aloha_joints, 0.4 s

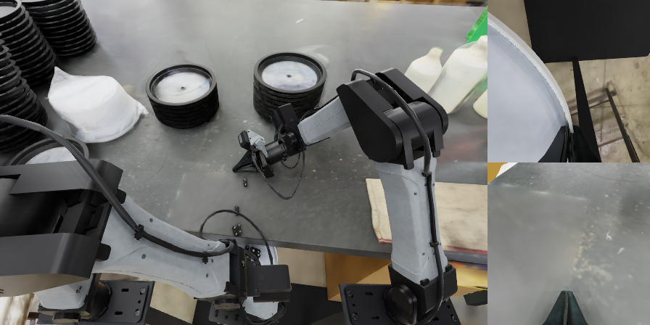R joints 26 131 72 -4 -64 -60, 329 26 17, -21 90 -39, 97 22 -1, 0. L joints -87 108 48 -30 0 12, 14 31 -47, 0 2 -100, -99 15 1, 4. Camera -68 -8 577, 60 2 -80, 2 -100 -2
[-1.513, 1.892, 0.829, -0.532, 0.001, 0.207, 0.04, 0.451, 2.286, 1.258, -0.074, -1.116, -1.048, 0.00]

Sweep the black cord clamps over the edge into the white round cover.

[-1.512, 1.886, 0.822, -0.529, 0.001, 0.207, 0.00, 0.443, 2.284, 1.244, -0.066, -1.121, -1.053, 0.00]
